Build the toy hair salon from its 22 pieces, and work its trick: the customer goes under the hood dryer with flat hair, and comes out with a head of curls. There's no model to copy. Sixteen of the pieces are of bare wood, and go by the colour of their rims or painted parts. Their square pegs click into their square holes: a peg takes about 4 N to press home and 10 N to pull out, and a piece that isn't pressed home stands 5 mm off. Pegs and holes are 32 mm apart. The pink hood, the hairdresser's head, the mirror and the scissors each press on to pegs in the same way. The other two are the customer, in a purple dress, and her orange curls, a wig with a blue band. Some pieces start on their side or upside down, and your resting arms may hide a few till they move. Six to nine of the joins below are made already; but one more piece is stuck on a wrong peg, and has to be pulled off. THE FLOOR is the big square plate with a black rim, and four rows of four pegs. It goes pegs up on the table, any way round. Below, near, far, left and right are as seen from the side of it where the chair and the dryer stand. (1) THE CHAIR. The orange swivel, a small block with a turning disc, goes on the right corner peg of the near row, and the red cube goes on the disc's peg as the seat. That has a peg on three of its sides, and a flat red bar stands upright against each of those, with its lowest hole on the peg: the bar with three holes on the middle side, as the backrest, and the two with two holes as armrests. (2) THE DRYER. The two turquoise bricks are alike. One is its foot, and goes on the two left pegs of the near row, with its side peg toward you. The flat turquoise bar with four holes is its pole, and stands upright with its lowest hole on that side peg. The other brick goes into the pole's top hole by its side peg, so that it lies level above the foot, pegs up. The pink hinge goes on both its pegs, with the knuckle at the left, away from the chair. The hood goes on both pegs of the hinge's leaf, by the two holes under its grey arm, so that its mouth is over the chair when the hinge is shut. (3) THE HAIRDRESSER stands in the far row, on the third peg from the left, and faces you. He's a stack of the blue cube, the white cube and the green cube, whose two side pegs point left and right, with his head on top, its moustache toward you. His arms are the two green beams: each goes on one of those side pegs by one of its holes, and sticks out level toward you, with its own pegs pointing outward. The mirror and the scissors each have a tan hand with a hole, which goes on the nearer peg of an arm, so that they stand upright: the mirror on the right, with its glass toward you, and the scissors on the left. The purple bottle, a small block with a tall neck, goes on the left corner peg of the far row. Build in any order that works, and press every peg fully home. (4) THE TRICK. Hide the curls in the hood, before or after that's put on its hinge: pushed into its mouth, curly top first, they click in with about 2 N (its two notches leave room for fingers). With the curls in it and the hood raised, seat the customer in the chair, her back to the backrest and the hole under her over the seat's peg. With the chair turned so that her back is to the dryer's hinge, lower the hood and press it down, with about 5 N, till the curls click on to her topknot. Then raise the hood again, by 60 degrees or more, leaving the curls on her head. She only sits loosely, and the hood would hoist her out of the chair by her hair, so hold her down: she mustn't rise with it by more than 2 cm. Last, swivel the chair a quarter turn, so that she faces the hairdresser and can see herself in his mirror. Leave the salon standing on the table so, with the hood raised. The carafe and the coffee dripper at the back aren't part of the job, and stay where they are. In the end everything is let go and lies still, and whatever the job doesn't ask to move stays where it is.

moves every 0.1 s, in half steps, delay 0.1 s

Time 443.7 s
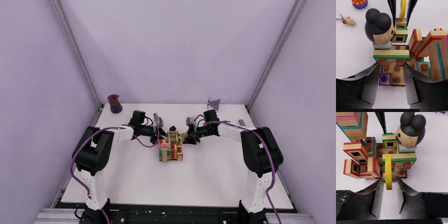C545 R521681373408538502502500600024 L500681377595530505506500400045

R493488505504496505490 L492534502491494508490
R495492501 L493534500492494509490
R496496500 L493534500492494509490
L493534500491494508490
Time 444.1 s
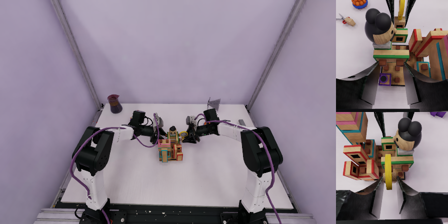C545 R521680374407536502501499600024 L500681377595530505506500400045

L493534500491494508490
L492534502491494508490
L493534500491494508490
R497496501499500497490 L493534500491494508490
R496496500498500496490 L492534502492494509490
R496496500 L493534500491494508490
R498502496496502495490 L493534500491494508490
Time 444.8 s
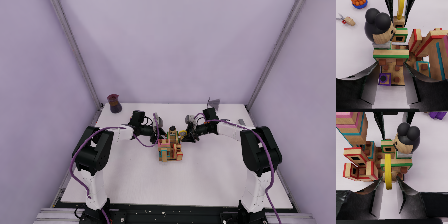C545 R520678374407536501500498600024 L500681377595530505506500400045

R500508496496502495490 L493534500491494508490
R499508495496502495490 L493534500491494508490
R498508496496502495490 L493534500491494508490
R496508495496502495490 L493534500491494508490
R495508497496502495490 L493534500491494508490
R493508496496502495490 L493534500491494508490
R490506497 L493534500491494508490
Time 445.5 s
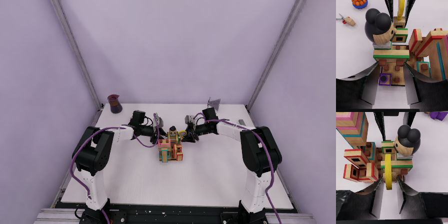C545 R519679374407536500500499600024 L500681377595530505506500400045

R490504497 L493534500491494508490
R490502497 L493534500492494509490
R489500498498502499490 L493534500492494509490
R492500498 L492534502491494508490
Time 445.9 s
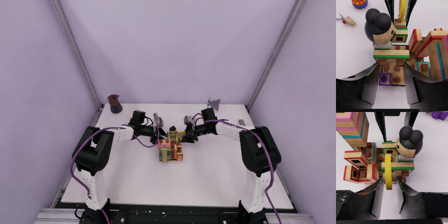C545 R518679374407537500500499600024 L500681377595530505506500400045

R494500499 L493534500491494508490
R494500499 L493534500491494508490
R494500499 L493534500491494508490
R494500499 L493534500492494509490
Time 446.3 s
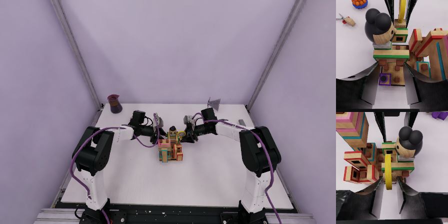C545 R518679374407537500500500600024 L500681377595530505506500400045

R494500499 L492534502492494509490
R494500499 L493534500491494508490
R496500500 L493534500491496508490
R497500498 L493534500491496508490
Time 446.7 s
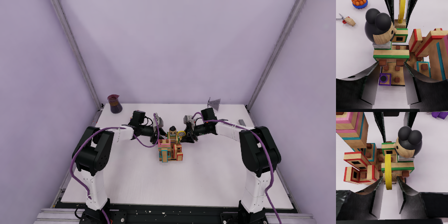C545 R518679374407537500501501600024 L500681377595530505506500400045

L493534500492496509490
L493534500492494507490
L493534500492494507490
L493534500492494507490
L493534500493494508490
L493534500493494508490
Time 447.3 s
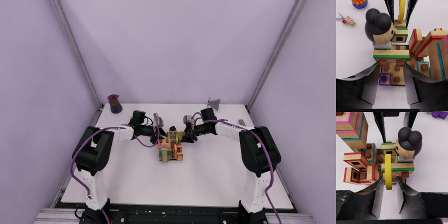C545 R517679374407537500501501600024 L500681377595530505506500400045

L493534500493494508490
L493534500493494508490
L493534500493494508490
L493534500493496508490
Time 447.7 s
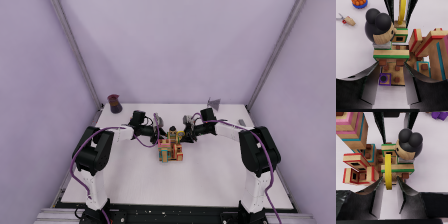C545 R517679374407537501500500600024 L500681377595530505506500400045

L493534500493496508490
L493534500493496508490
L493534500492494507490
L493534500492494507490
L493534500492494507490
L493534500493496508490
R498494496500498500490 L497530494492498507490
R493490496502496501490 L503526488491502504490
R490486494502494501490 L506524482490504501490
R489486496503494502490 L507522481490504501490
R485482494503494502490 L508520477488506500490
R483478493505492503490 L512518475488508500490
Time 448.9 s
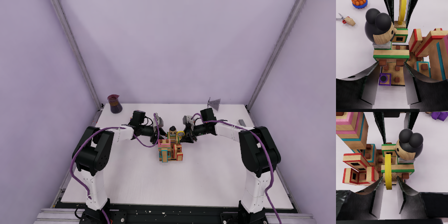C545 R517679374407537500500499600024 L500681377595530505506500400045

R481476493505492503490 L515516470488510497490
R479474493505490503490 L517514466488512497490
R479474493505490503490 L516514468488512497490
R481474493504492505490 L516514468488512497490
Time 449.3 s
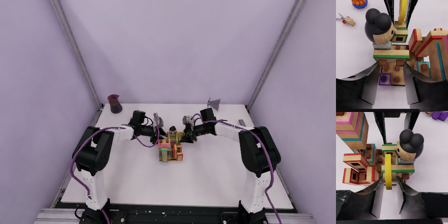C545 R517679374407537500500498600024 L500681377595530505506500400044

R481474493504492505490 L516514468488512497490
R481474493504492505490 L516514468488512497490
R481474493504492505490 L516514468488512497490
R481474493504492505490 L516514468488512497490
R481474493504492505490 L516514468488512497490
R479474493504492505490 L516514468488512497490
R481474493504492505490 L516514468488512497490
R490480501503496502490 L510518471487508499490
R499486506503500499490 L503520474484506500490
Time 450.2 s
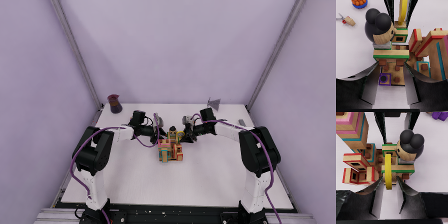C545 R517679374407538500500498600024 L500681377595530505506500400044

R503490511504502498490 L498522476484504500490
R508492514505504496490 L495522476483504502490
R508492514505504496490 L495524476483504502490
R511496518504506493490 L492524477483502502490
R516498521504508493490 L489526480483502502490
R521502524505510491490 L486528480482500503490
R523504527504510489490 L483528481482498503490
R525506528504512489490 L483528481482498503490
R525504528504512489490 L484528479482500503490
R525504528506512490490 L487528479482500503490
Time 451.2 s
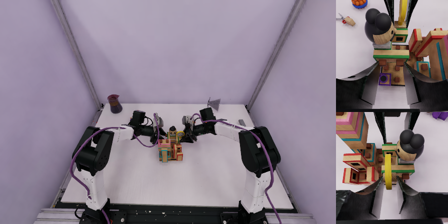C545 R517679374408539500500498600024 L500681377595530505505500400044

R525506528506512490490 L487528479482500503490
R525506528506512490490 L487528479482500503490
R525506528506512490490 L487528479482500503490
R525506528503512490490 L487528479482500503490
R525504528506512490490 L487528479482500503490
R523504525505510491490 L488526481482500503490
R521504524505510491490 L488526481482500503490
R521504524505510491490 L488526481482500503490
R521504524505510491490 L488526481482500503490
R521504524505510491490 L488526481482500503490
R523504525505510491490 L488526481482500503490
R521504524505510491490 L488526481482500503490
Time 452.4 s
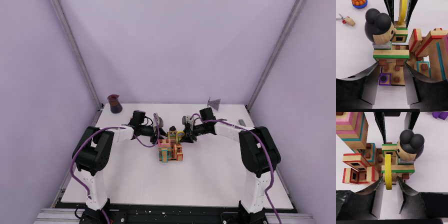C545 R517679374408539501500498600024 L500681377595530505505500400044

R519504523505508491490 L488526481482500503490
R519504523504508493490 L488526481482500503490
R518504522504508493490 L488526481482500503490
R518504522504508493490 L488526481482500503490
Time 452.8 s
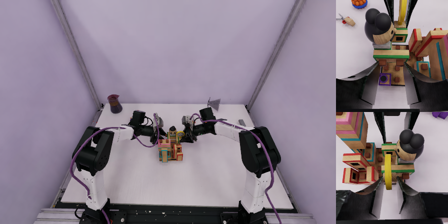C545 R517679374408540501500498600024 L500681377595530505505500400044

R519504523504508493490 L488526481482500503490
R519504523504508493490 L488526481482500503490
R519504523504508493490 L488526481482500503490
R519504523504508493490 L488526481482500503490
R519504523504508493490 L488526481482500503490
R518504522503508495490 L488526481482500503490
R516504521505508496490 L488526481482500503490
